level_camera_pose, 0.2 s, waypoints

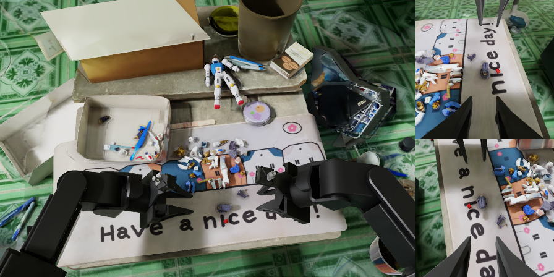R 110 711 235, -63 77 7, 12 0 99, 30. L -44 737 236, 86 51 4, 5 -1 -100, 30. Camera 787, 0 88 47, 100 0 0
R527678309437577507512500599030 L489684309586551504505499400030

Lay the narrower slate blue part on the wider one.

R527678309437577507512500599031 L490684309587550504505499400032
